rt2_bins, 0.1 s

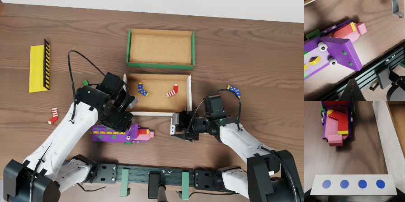R 192 -64 60, 2 79 -62, 100 -1 2, 63. L 161 110 148, -14 -40 -91, -32 -85 42, 0. Camera 10 23 925, 31 1 -95, 6 -100 1

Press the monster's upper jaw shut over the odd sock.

0 125 136 123 134 127 131 192 127 132 125 122 130 141 255
